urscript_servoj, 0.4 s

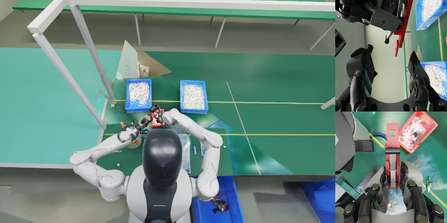R joints 1 -69 16 -87 -14 20 70, 517 37 340, 40 40 -83, 71 -70 0, 24. L joints 25 -30 -8 -107 116 17 -5, 514 101 348, 71 -71 0, 4 4 -100, 57. Camera -108 -20 1408, 55 -1 -84, 2 -100 2
servoj([0.0181, -1.2114, 0.2743, -1.5213, -0.2396, 0.3424, 1.2282]) # right
rq_move(204) # right
servoj([0.4414, -0.5164, -0.1483, -1.8757, 2.0259, 0.2883, -0.0838]) # left
rq_move(135) # left

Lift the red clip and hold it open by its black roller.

servoj([0.0196, -1.2114, 0.2743, -1.5213, -0.2388, 0.3429, 1.2289]) # right
rq_move(255) # right
servoj([0.4360, -0.5827, -0.1488, -1.8316, 2.0409, 0.2781, -0.1131]) # left
rq_move(134) # left
